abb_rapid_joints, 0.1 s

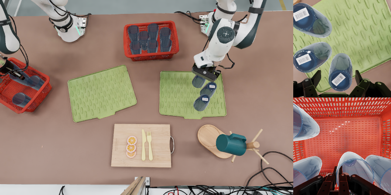R joints -17 0 -9 -147 0 146 3, 404 -726 110, 0 0 -100, -48 -88 0, 8. L joints 5 -3 -28 -147 0 144 8, 415 358 126, 0 1 -100, -51 -86 0, 80. Camera 891 64 1040, -35 -3 -93, 0 100 -3
T_ROB_R: MoveAbsJ [-17.3,-0.2,-9.4,-146.7,0.3,146.4,2.6], vmax, fine, tool0;
T_ROB_R: g_MoveTo 8.1;
T_ROB_L: MoveAbsJ [4.7,-2.9,-27.8,-146.5,-0.4,144.5,8.2], vmax, fine, tool0;
T_ROB_L: g_MoveTo 80.4;

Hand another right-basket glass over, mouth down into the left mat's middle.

T_ROB_R: MoveAbsJ [-17.3,-1.6,-9.5,-146.9,-0.1,145.2,2.9], vmax, fine, tool0;
T_ROB_R: g_MoveTo 0.0;
T_ROB_L: MoveAbsJ [3.0,-11.4,-27.5,-146.4,-5.9,136.6,12.4], vmax, fine, tool0;
T_ROB_L: g_MoveTo 80.1;
